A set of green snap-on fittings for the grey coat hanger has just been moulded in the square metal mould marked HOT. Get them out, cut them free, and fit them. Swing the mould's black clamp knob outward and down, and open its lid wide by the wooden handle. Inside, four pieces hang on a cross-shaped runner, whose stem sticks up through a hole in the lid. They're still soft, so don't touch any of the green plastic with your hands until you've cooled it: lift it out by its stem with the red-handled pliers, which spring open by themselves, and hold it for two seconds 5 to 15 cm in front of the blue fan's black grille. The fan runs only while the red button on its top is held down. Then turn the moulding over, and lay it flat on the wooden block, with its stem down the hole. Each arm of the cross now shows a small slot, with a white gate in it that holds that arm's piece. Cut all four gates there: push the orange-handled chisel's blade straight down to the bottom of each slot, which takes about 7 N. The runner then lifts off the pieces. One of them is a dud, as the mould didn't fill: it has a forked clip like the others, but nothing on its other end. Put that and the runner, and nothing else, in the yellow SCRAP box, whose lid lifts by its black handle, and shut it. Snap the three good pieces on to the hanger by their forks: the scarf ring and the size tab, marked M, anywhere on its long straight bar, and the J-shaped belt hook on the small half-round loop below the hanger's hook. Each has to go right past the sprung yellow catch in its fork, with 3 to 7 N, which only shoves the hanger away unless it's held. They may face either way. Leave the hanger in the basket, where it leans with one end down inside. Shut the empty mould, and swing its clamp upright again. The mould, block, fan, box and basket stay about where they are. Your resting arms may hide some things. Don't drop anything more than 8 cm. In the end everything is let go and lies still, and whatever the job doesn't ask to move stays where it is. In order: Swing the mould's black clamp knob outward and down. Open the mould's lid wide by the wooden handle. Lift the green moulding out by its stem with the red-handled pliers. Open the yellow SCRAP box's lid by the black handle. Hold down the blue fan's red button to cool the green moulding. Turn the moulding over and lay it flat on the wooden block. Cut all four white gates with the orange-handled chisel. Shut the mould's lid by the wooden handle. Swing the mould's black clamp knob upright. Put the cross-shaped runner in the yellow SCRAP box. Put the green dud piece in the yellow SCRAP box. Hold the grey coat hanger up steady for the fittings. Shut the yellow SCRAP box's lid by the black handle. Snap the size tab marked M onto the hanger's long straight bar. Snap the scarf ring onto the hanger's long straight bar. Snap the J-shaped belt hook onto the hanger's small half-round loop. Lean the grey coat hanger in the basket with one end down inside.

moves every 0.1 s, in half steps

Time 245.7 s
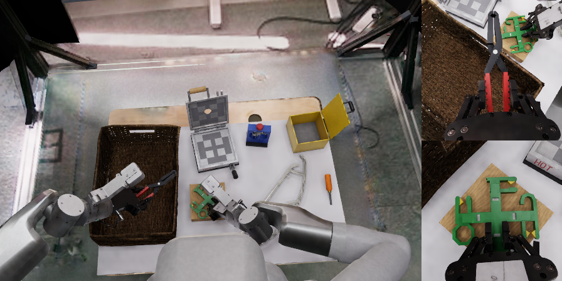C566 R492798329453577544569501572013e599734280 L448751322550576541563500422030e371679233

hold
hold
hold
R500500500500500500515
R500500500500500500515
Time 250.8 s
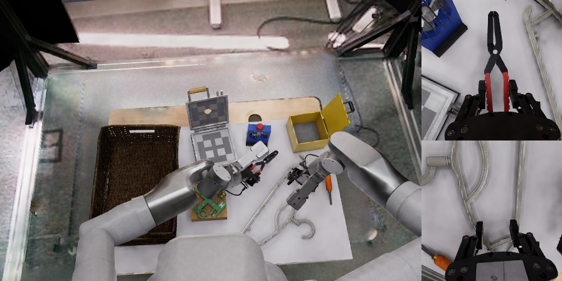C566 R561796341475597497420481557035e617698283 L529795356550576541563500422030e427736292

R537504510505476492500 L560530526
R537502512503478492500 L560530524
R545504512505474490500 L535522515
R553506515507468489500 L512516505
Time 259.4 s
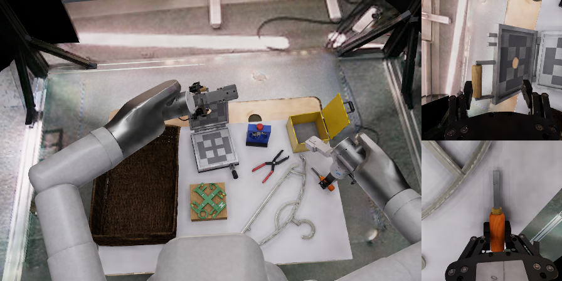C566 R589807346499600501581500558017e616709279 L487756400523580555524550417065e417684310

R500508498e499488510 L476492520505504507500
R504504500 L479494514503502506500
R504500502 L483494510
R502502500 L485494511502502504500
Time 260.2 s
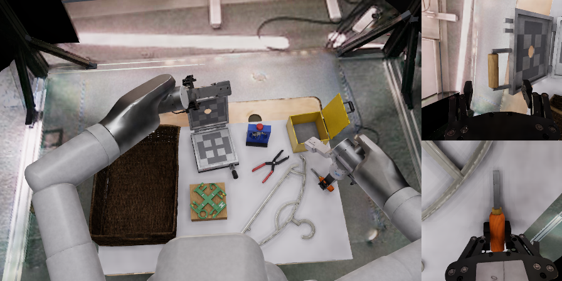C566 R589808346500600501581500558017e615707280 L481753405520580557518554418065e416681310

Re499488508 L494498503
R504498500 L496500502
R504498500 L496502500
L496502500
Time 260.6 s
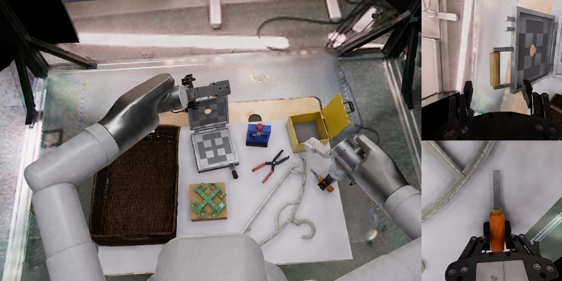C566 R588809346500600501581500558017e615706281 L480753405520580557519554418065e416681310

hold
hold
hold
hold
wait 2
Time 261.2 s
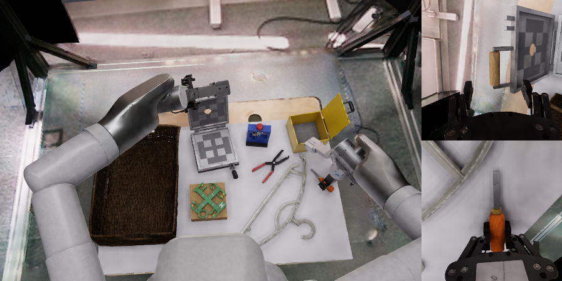C566 R589809346500600501581500558017e615706281 L480753405520580557518554418065e416681310

R500500500500500500520 L500500500500500500466
R500500500500500500520 L500500500500500500466
R500500500500500500516 L500500500500500500476
L500500500500500500494
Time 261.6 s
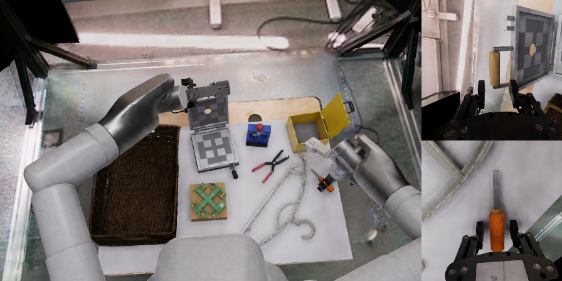C566 R589809346500600501581500558035e616706281 L480753405520580557518554418032e416681310

hold
hold
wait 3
R500500502511500509500
R498498502522500518500
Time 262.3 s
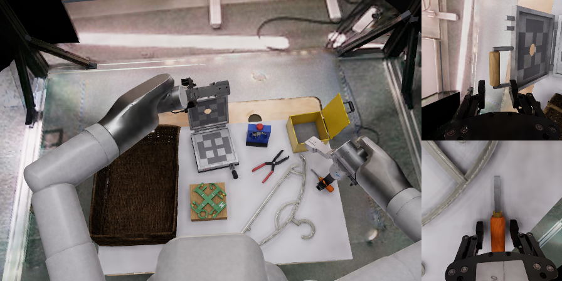C566 R588809347496600505581500559036e616705280 L480753405520580557518554418031e416681310

R507498495526502519500 L501510508
R505498492526500519500 L505520515
R503498492526500519500 L504528517
R503500492526500519500 L507530515
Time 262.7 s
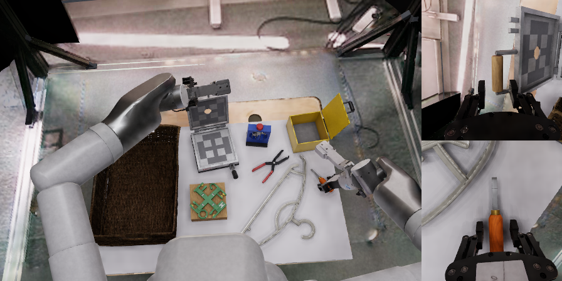C566 R587807348480594528581500559036e622700268 L480756408520579558518555419031e419683311

R503500492526500519500 L505526515500500500500
R505502490524500518500 L505524511
R505504488524500518500 L503522510
R505508490523500516500 L505520511
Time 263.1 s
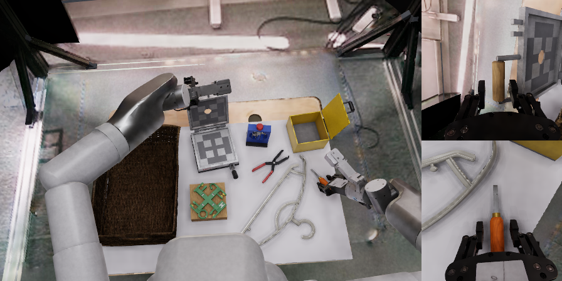C566 R587806349466582546581500559036e624696263 L481760411520579558518555419031e422685312

R509510489513502509500 L503516506
R507508491511502509500 L504514504
R504504496517500512500 L503514506
R505508492515500512500 L506516505
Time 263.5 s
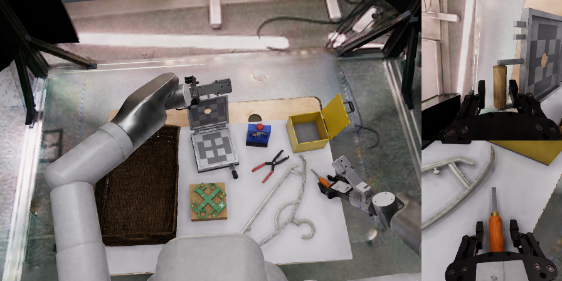C566 R588806349460572556581500559036e624697262 L482762413520579558518555419031e424687313

R503510492519500516500 L504512502
R498508496524500518500 L502508498
R503514492524502518500 L500504498
R501512492524500520500 L500504498
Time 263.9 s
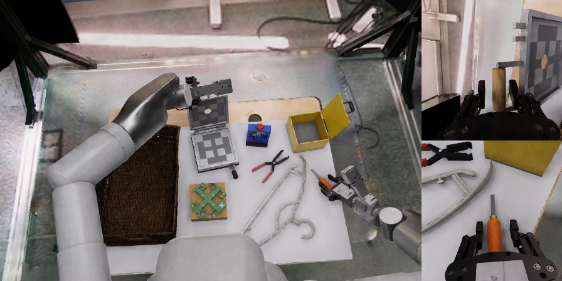C566 R587805349451553569581500558036e623702262 L482762413520579558518555419031e425687313

R499514492524500518500 L500504498
R501516492524500518500 L500504498
R499516492513500511500 L500504498
R501514494 L500504498
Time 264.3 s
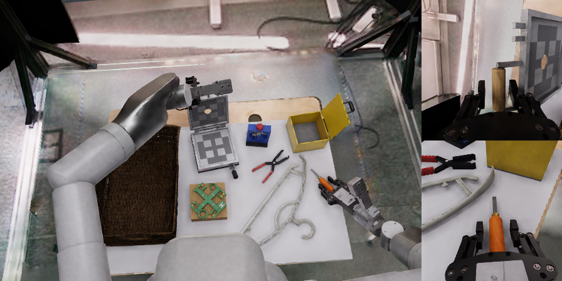C566 R587806348446539575581500559036e620710264 L482763413520579558518555419031e425687313

hold
hold
hold
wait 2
R498502498500500500465 L500500500500500500468
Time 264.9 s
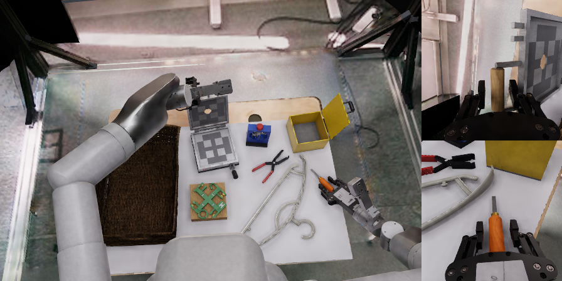C566 R588807348446539575581500558036e620710264 L482763413520579558518555419031e425688313

R498502500500500500465 L500500500500500500468
R498500500500500500477 L500500500500500500481
R498500500500500500484 L500500500500500500484
R500500500500500500484 L500500500500500500484
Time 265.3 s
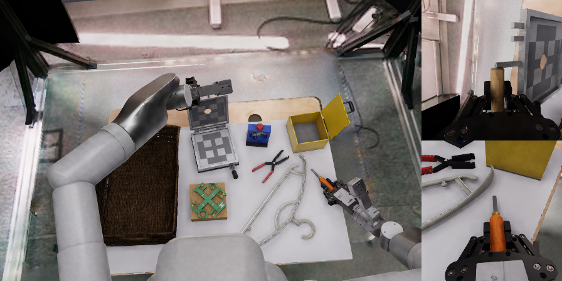C566 R588807348446539575581500558018e620711264 L482763413520579558518555419017e425688313

R500500500500498500484 L500500500500500500484
hold
hold
hold
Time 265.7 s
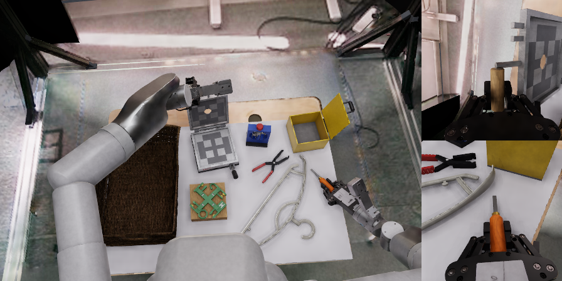C566 R587807348446539575581500559018e620711264 L482763413520579558518555419017e425688313

hold
L503494488498500500490
L507488475494500499490
L510486459490500499490
L513486451490500497490
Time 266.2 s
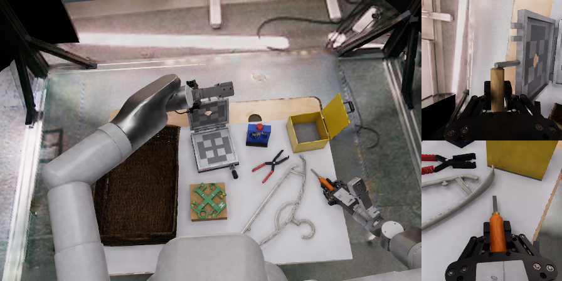C566 R587807348446539575581500559018e620711264 L483761407520582554518551416017e422685312

L514488439488500497490
L517490431486500497490
L517498427484502496490
L517504427484502496490
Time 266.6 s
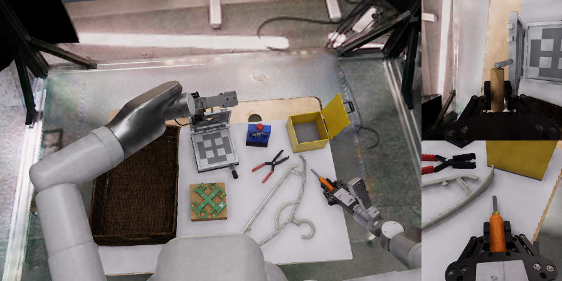C566 R587807348446539575581500559018e620711264 L486760393522586546519542412017e417683310

L513504447488500497490
L513512447488500497490e482514494
L514518439486500497490e481518492
L514518443488500495490
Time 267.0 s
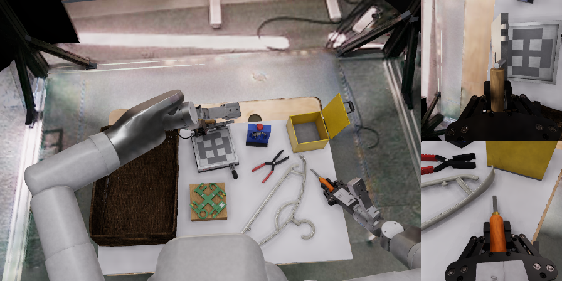C566 R587807348446539575581500559018e620711264 L489763382523589538520534408017e414685309

L513526445488502497490
L514532441486500497490
L513532447486500497490
L513540451486500497490
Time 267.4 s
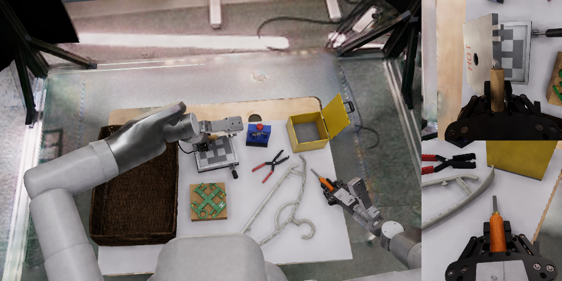C566 R587807348446539575581500559018e620711264 L491769372525592531521526406017e412688308

L513544451486500497490
L510542459490500497490
L509544465490500497490
L510552463486500497490e506518501
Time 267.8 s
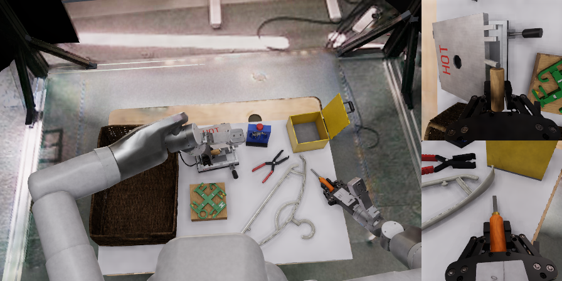C566 R587807348446539575581500559018e620711264 L493779362527594521521516404017e412693308

L507542473490500497490e506510503
L506544478492500497490
L506546478490500497490
L506540482490500497490
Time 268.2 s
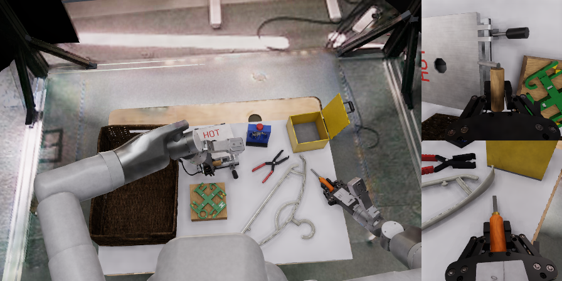C566 R587807348446539575581500559018e620711264 L494787357529595515521509403017e413696308

L503532490492500499490
L503530492494500499490
L503526494496500500490
L502520496496500498490
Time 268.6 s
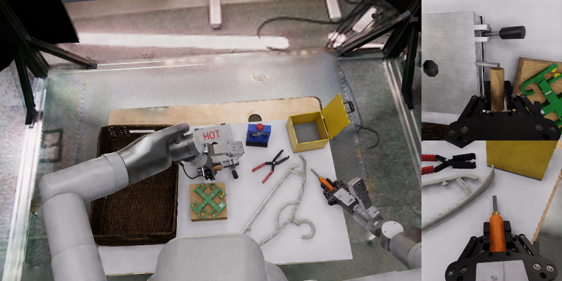C566 R587807348446539575581500559018e620711264 L494794355530595510521504402017e415699308

L502512498
L502510498
L502512498498500500490
L502514498496500500490
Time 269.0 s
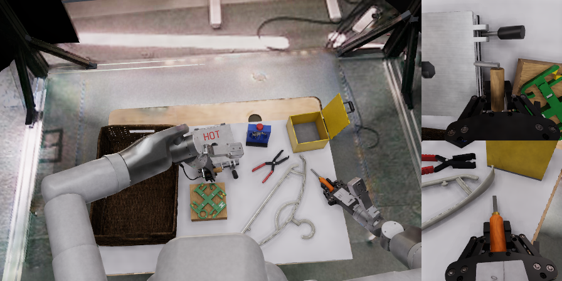C566 R587807348446539575581500559018e620711264 L494796354530595509521502402017e415701308

L502514500
L502512500498500500490
L502506500
hold
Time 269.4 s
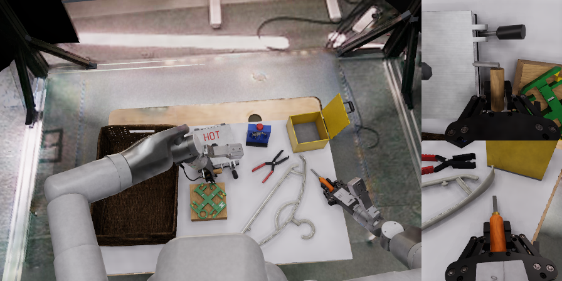C566 R587807348446539575581500559018e620711264 L494798354530595507521500402017e416702308

hold
hold
L502500502500500500517
L502500500500500500517
L500498500500500498514
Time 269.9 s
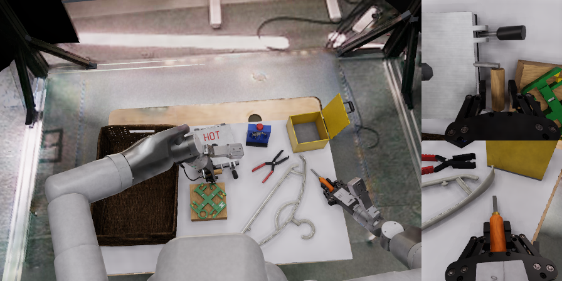C566 R587807348446539575581500559018e620711264 L495798354530595507521500402030e417702308

hold
hold
hold
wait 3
L502476500
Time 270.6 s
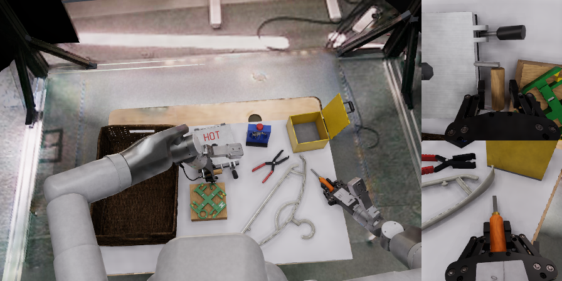C566 R587807348446539575581500559018e620711264 L495798354531595507521500402032e416701308

L502450500
L527454493499500506500
L550472481499500512500
L563484472499504510500
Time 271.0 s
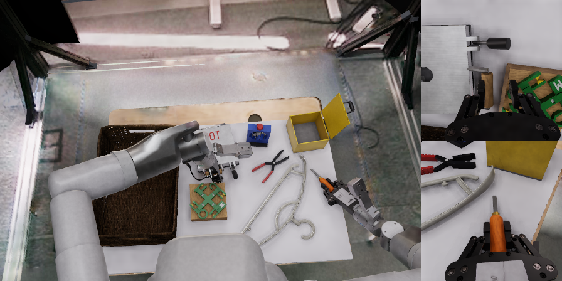C566 R587807348446539575581500559018e620711264 L499791351526596506522500403032e419699310

L552492479499502508500
L538498484499500508500
L534502485
L527502489500500504500e533486509
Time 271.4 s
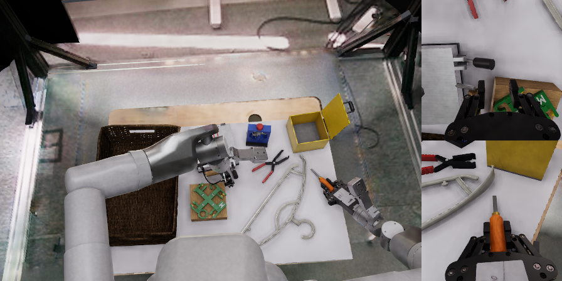C566 R587807348446539575581500559018e620711264 L508791347522597504522500402032e427700312

L519502490497500506500e531480509
L512498499501502506500
L510498499
L511500495500500504500
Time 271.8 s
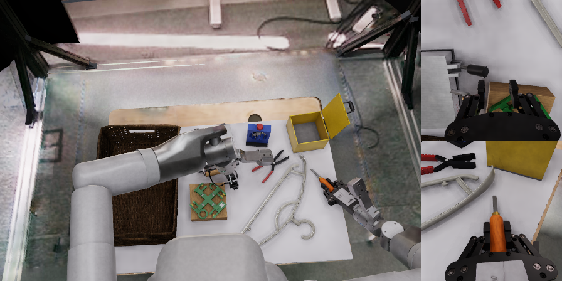C566 R587807348446539575581500559018e620711264 L511791346519598504521500402032e432698313

L513500493e523482506
L517500494e525478507
L504500504
L499500506
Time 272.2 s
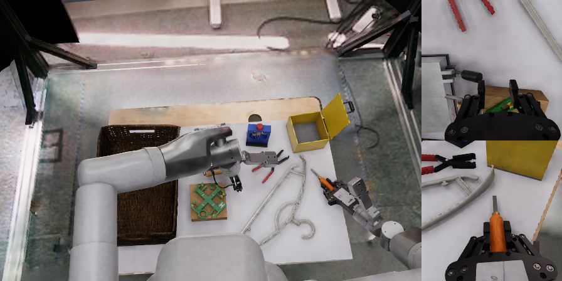C566 R587807348446539575581500559018e620711264 L514791344518598503521499402032e435696314

L497500506
L498498504
hold
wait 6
L500500500500500502467
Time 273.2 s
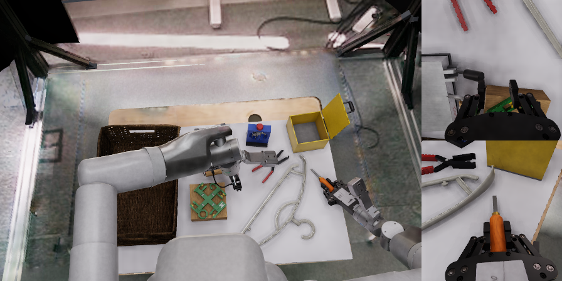C566 R587807348446539575581500559018e620711264 L513791345518598504521500402026e435695314

L500500500500500502467
L502500500500500500479
hold
hold
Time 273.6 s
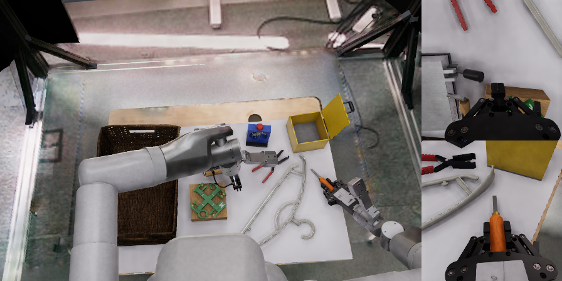C566 R587807348446539575581500559018e620711264 L513791345517598504521500402000e436696314

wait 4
L500524500
L500548500
L498562496
L498560496
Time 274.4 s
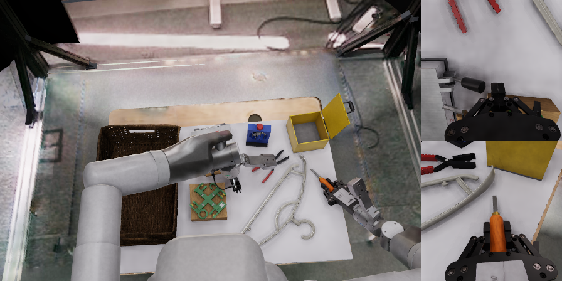C566 R587807348446539575581500559018e620711264 L513799345518598504521500402000e438699313

L498546504
L497532510
R498470500 L497504514
R498440500 L494486516
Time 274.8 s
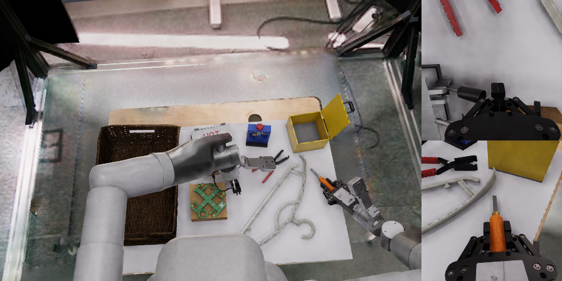C566 R587804348446539574581501559018e621708263 L514803346518598502521498402000e440702313

R500442502 L494482518
R475454506503498490490 L494482518
R449458507502496480490 L494480518
R445454509504494482490 L494480518
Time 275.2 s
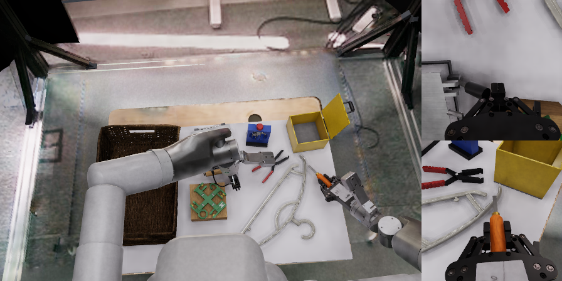C566 R583796348449543574580494559018e624699261 L513800348518598503521499402000e440699314

R441462510506492480490 L494482520
R433474510504494476490 L494484522
R429474511504494478490 L494484522
R429472511504492478490 L494486522
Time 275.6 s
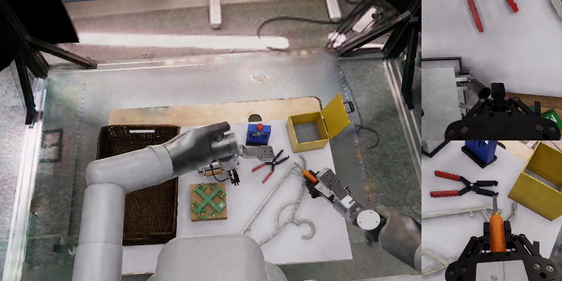C566 R571792350453550573575479563018e624695260 L512797351518598503521499402000e440697314

R429474511504492476490 L494488522
R429474511504492478490 L494490522
R425474509504490478490 L494492522
R423474509504488476490 L496494520
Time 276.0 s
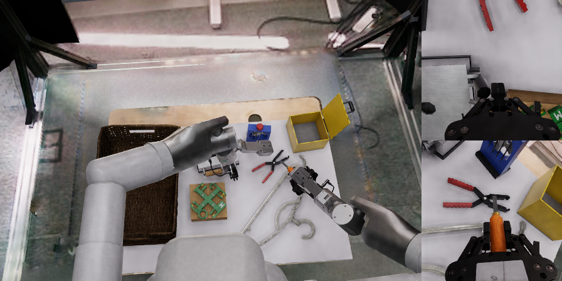C566 R556788352461559571565463567018e624697262 L511795355518598503521499402000e441695314

R433476508504488480490 L496496518
R431476505502486480490 L496498516
R427478503501484474490 L494498518
R441478504502486484490 L497498514
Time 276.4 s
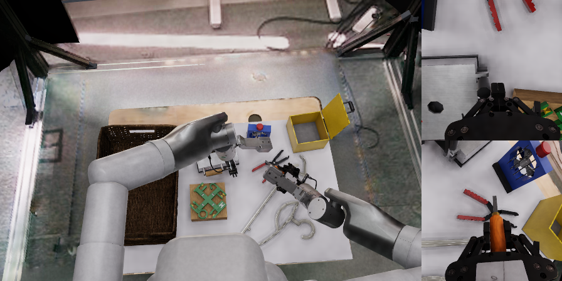C566 R544785352465565567551453572018e622702267 L511795358518598503521499402000e442694314

R444478501500484484490 L497498508
R444484497497480474490e483538529 L497498506
R430476497498478476490e478540536 L498468500
R440480496496480480490 L499440494
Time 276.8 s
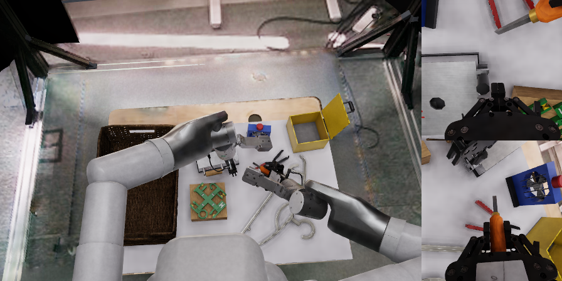C566 R534783351469574560532449580018e619708273 L510792357517598503521499402000e441693315

R454484496498484484490 L501438494e476474502
R460484498499484486490 L472462501496506498500e464478498
R461490492496482483490 L445476503490508495500
R460486494496482482490 L424480513492508497500
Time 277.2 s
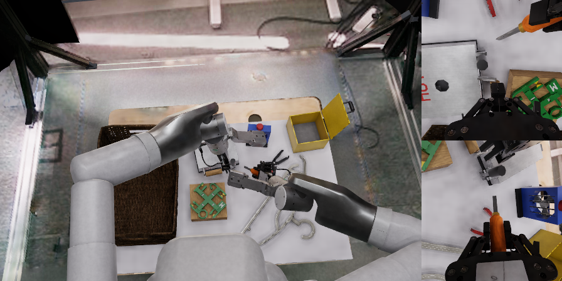C566 R527782349472580553515449584018e614710281 L504784357520598498517495402000e434688314

R460484496498482484490 L424490513492508497500
R462486494498482484490 L424498513490508495500
R466488495496482483490 L420502512490508495500
R478490500497490490490 L447500511494504499500
